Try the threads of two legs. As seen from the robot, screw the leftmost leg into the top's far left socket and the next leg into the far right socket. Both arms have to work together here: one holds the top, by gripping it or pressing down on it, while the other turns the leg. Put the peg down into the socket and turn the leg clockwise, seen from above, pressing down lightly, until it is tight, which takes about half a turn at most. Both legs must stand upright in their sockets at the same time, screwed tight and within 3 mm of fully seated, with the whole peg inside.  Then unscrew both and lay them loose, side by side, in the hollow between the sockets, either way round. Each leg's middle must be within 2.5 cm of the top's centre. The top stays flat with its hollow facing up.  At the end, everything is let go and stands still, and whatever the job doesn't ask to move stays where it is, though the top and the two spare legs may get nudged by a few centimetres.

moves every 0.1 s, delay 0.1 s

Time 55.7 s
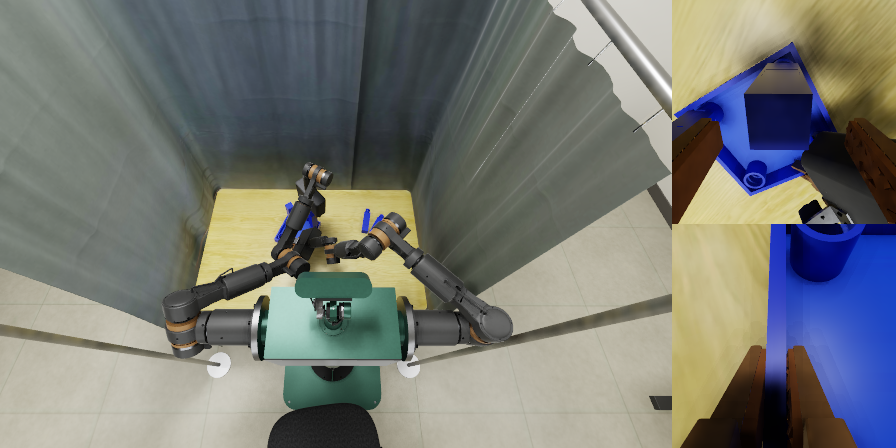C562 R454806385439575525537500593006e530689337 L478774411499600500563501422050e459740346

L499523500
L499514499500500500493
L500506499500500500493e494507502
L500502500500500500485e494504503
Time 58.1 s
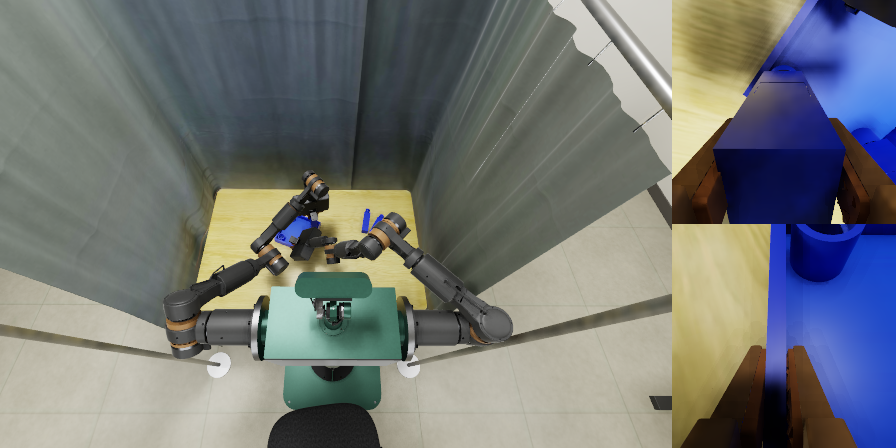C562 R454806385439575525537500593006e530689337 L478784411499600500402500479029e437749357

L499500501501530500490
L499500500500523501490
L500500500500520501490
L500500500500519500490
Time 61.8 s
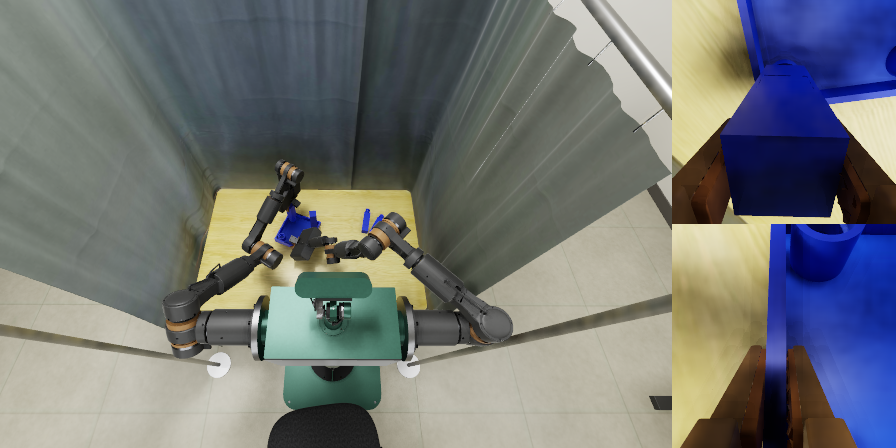C562 R454806386439575525538500593006e530689337 L452783422499600501457500410029e430750359

L502499500500465500490
L501498500500465500490
L501498500500465499490
L502498500500466499490
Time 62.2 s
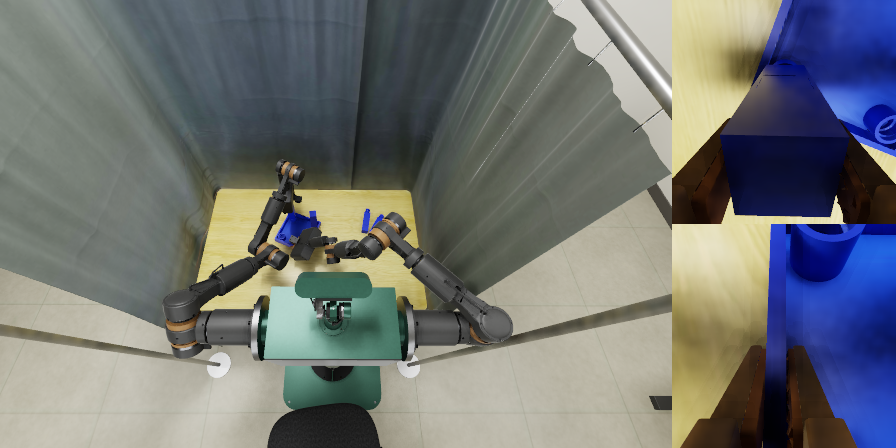C562 R454806386439575525538500593006e530689337 L452783422499600501510501401029e436749357

L501498499500465500490
L501498499500465500490
L502499500500466499490e507496498
L502499500500465499490e506496498
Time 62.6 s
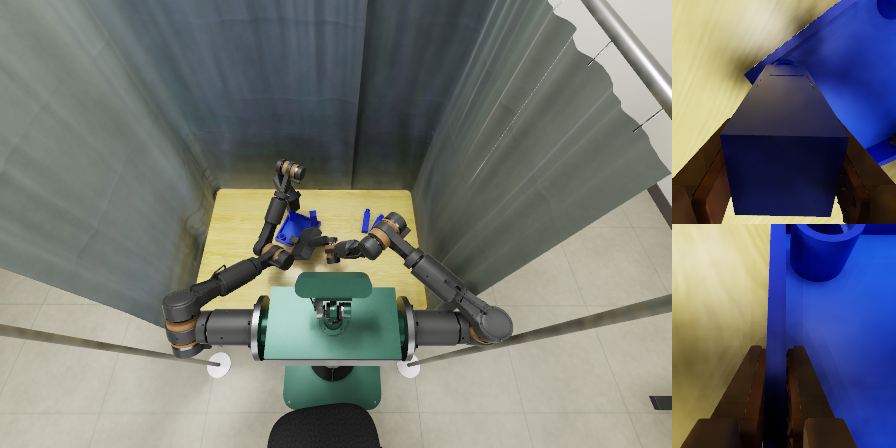C562 R454806386439575525538500593006e530689337 L452782422499600500560501420029e441748355

L500499500500465500490
L501499500500465500490
L502499500500481500490
L501499500500497500490
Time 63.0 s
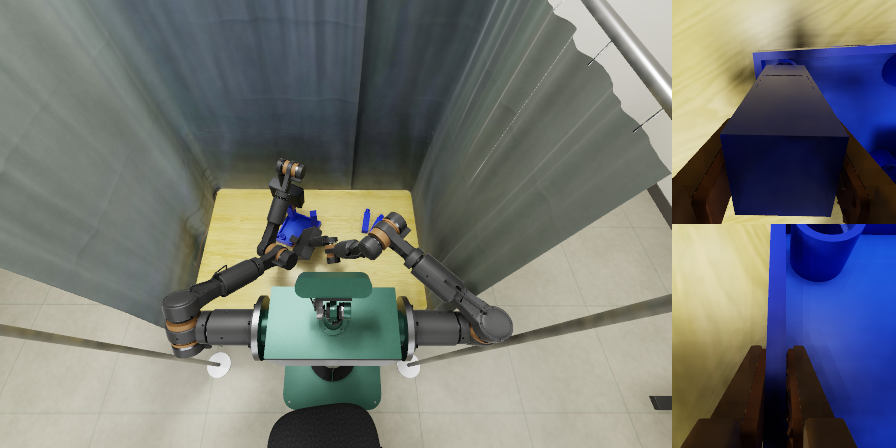C562 R454806386439575525538500593006e530689337 L453782422499600500591501459029e445746354

hold
hold
L500495500
L500489500
L500478501
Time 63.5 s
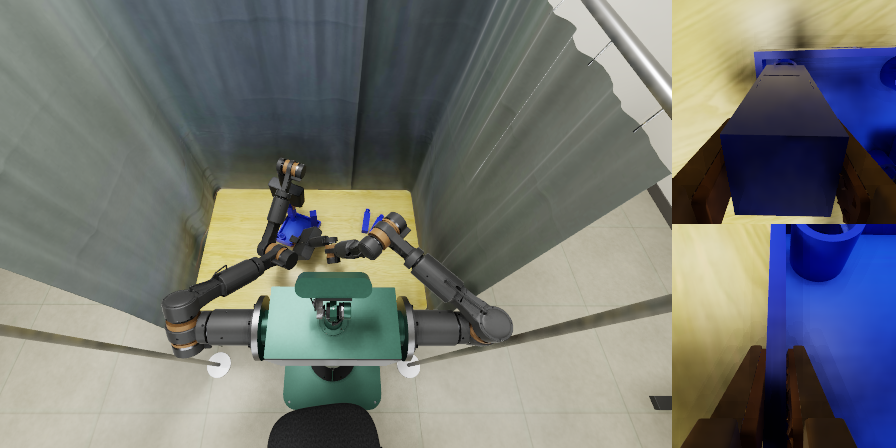C562 R454806386439575525538500593006e530689337 L452780422499600500592501460029e445745354

L500469501500500499490
L499476503499510493490
L497487505498520488490
L494494506499523486490
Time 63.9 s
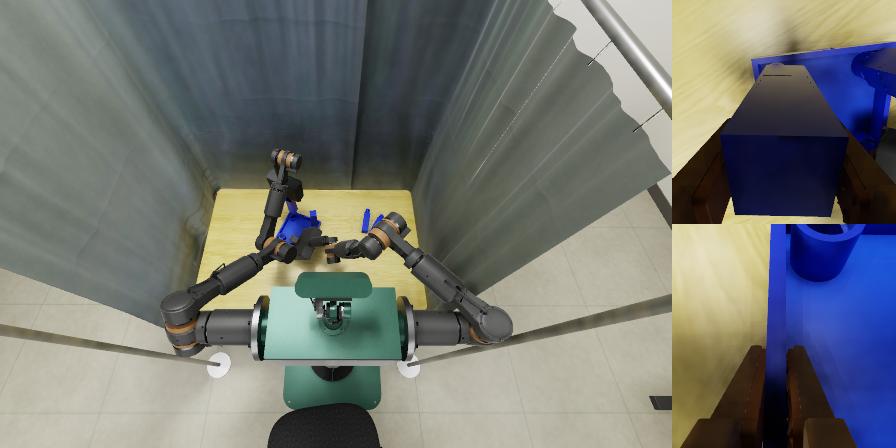C562 R454806386439575525538500593006e530689337 L453770423507600499586494449029e443739358

L493498505499524485490
L492500504500525484490
L492501504501525484490
L492503502503524483490
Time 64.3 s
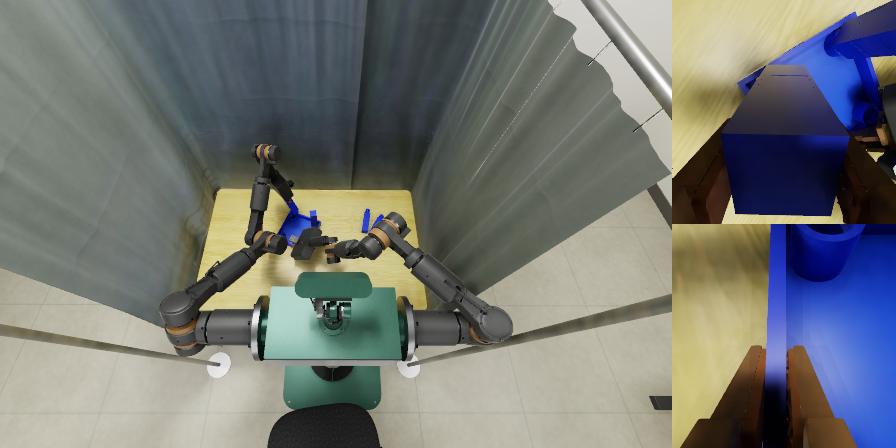C562 R454806386439575525538500593006e530689337 L451770424528596491556476421029e433738362

L492504500504523482490e470506507
L491507498504522482490e468508506
L490509496505522481490
L492510494506520480490
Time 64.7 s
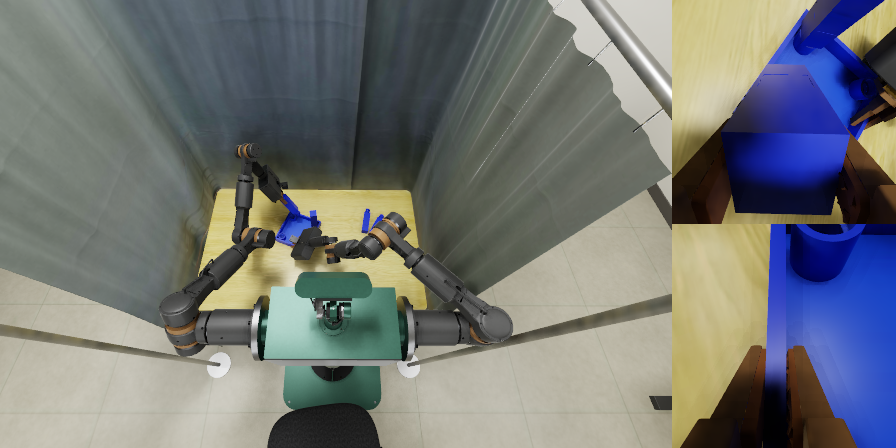C562 R454806386439575525538500593006e530689337 L448771424549586482515472405029e421740365

L493511492505518479490
L494514487505517476490
L494516484505515475490
L495520479503511474490
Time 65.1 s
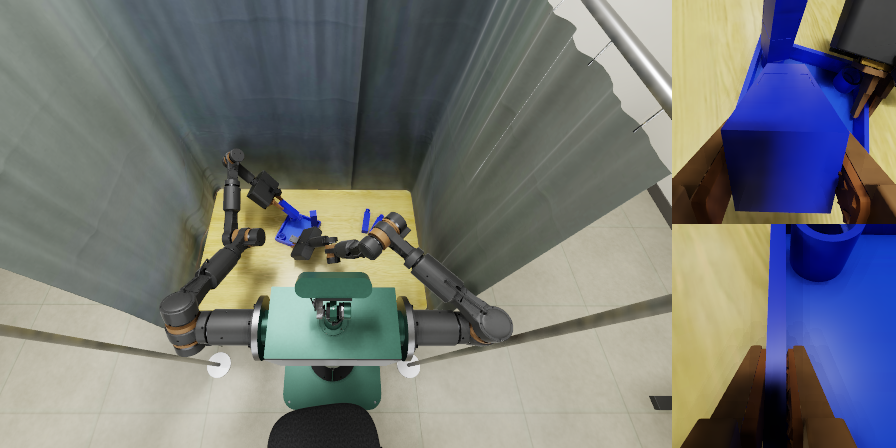C562 R454806386439575525538500593006e530689337 L446776419569567472477483404029e412745365

L495523475501508472490
L497523474500504473490e480528485
L497523473497501475490
L503524479497500485490
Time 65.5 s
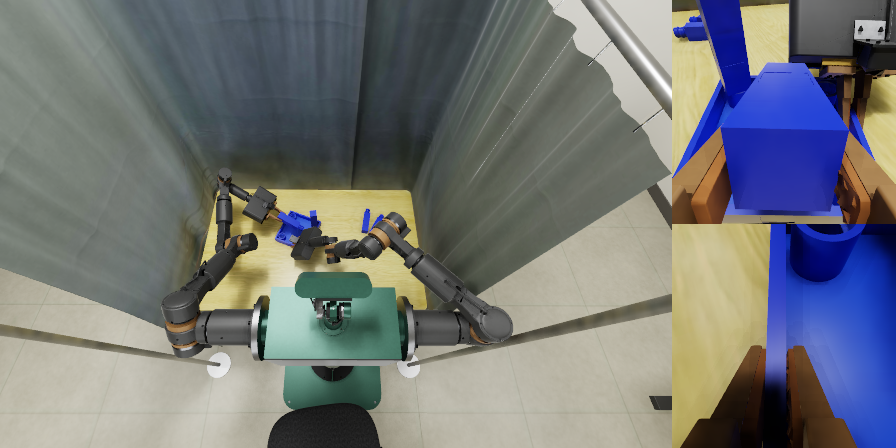C562 R454806386439575525538500593006e530689337 L445785408587534464463498407029e404754360

L508523488498500494490
L507513494
L502503498
hold
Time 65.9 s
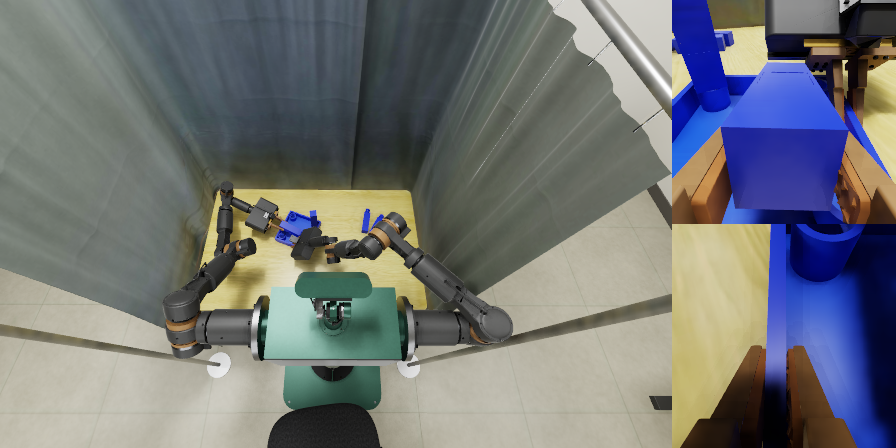C562 R454806386439575525538500593006e530689337 L447793404590524464463500407029e402759357

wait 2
L504506500500499502490
L509513499
L510512498500499501490
L508510498
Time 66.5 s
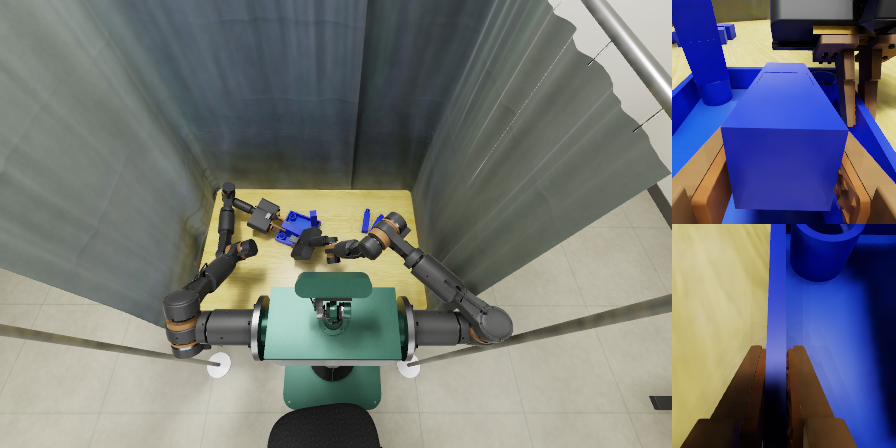C562 R454806386439575525538500593006e530689337 L449796404590526465464500407029e403760356

L506509498
L504507498
L502504499
hold
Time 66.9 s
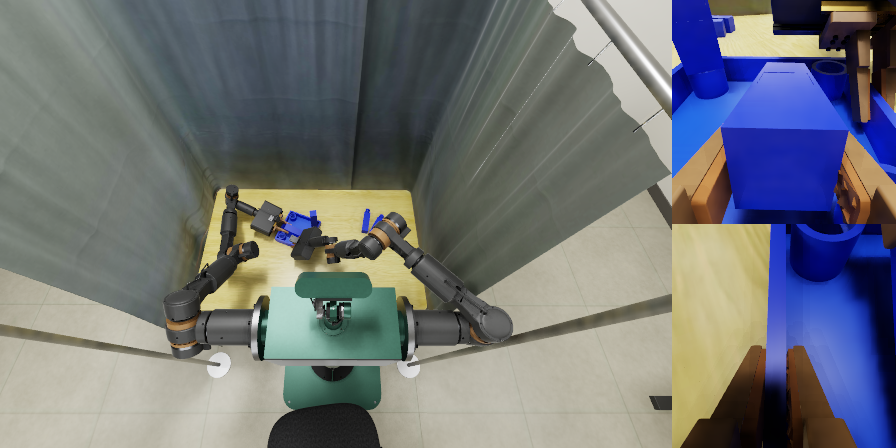C562 R454806386439575525538500593006e530689337 L451799404590526465464500407029e404762356

hold
hold
L500500500501500501514
L500500500500500501507
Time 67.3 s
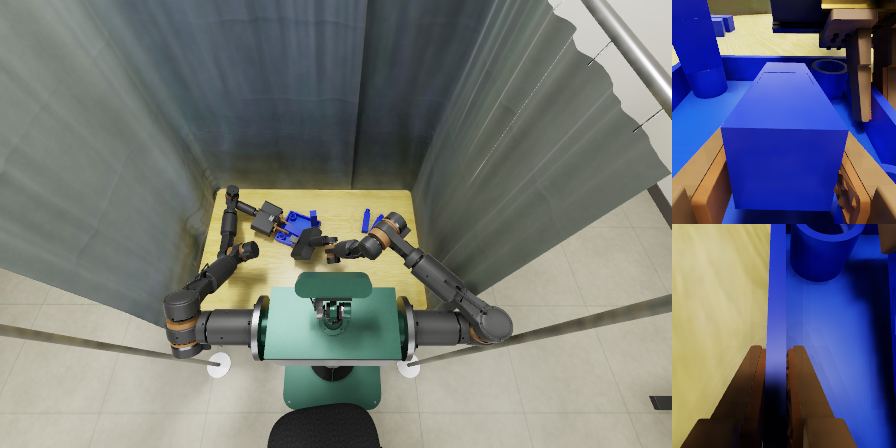C562 R454806386439575525538500593006e530689337 L452799404590526466464500407032e404762355

hold
hold
hold
hold
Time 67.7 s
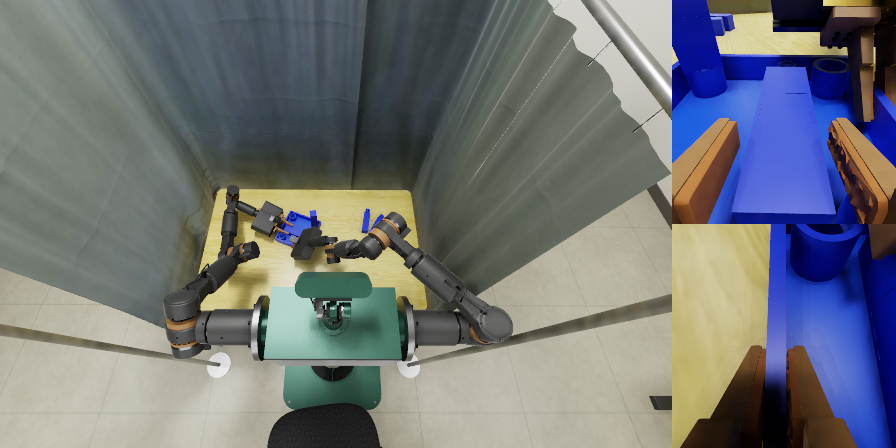C562 R454806386439575525538500593006e530689337 L452800403590526465464500407036e405762355

L495488502
L490476504
L492473505503501502500
L493472506505503504500
L502478509511509511514
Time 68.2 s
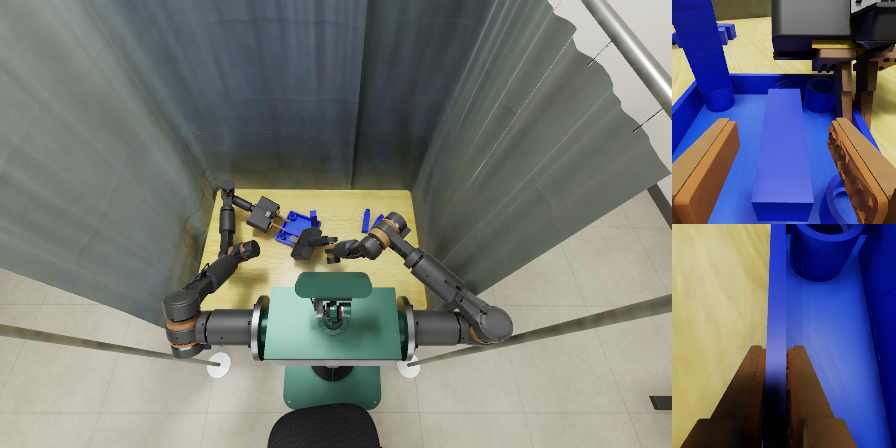C562 R454806386439575525538500593006e530689337 L448791405589530465463500407036e406760357

L509485511518513517514
L513484511520515518507
L513485511519515519500
L514484512519515518500
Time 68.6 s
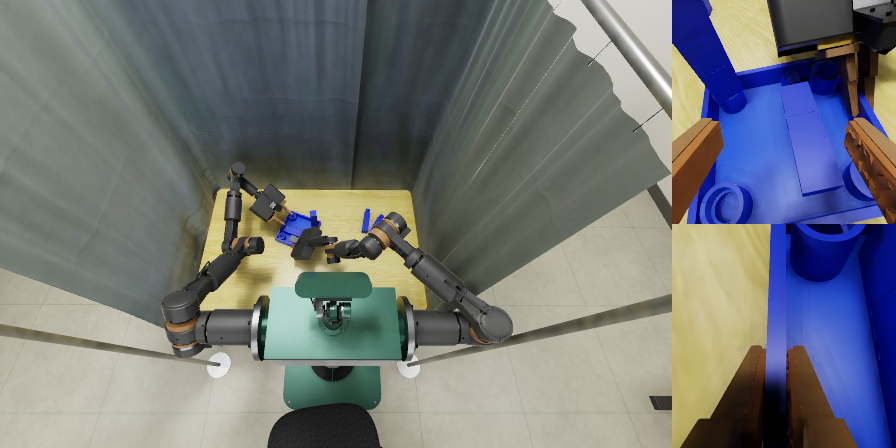C562 R454806386439575525538500593006e530689337 L452784409570559460445511417050e411752361

L515483512520516518500
L517483511521516518500
L518483510520516517500
L521484507520517516500
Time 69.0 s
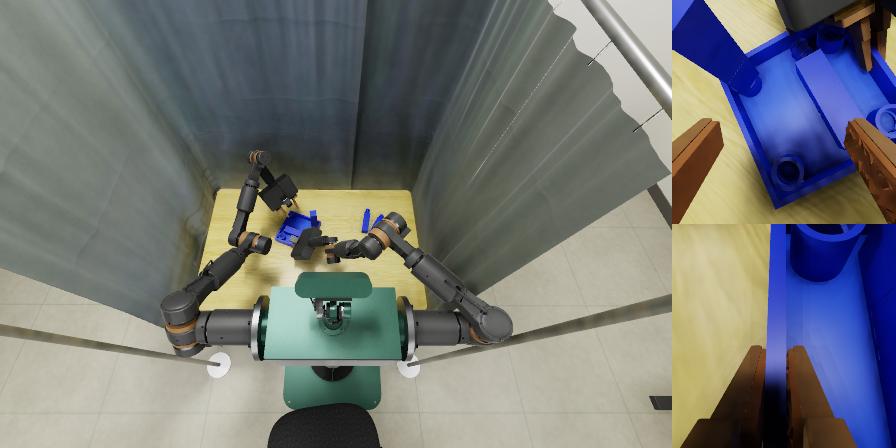C562 R454806386439575525538500593006e530689337 L458777414541586469423514437050e419744365

L523485506519518515500
L528490500518520515500
L533493495518521515500
L533498491514520512500
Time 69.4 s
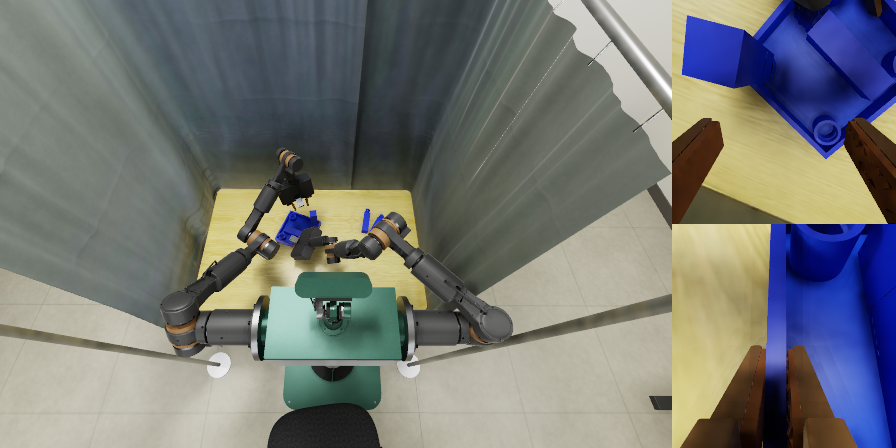C562 R454806386439575525538500593006e530689337 L468771416512599489406507466050e429739365

L530504489511518510500
L517503493506510505500
L504501497501502502500
hold
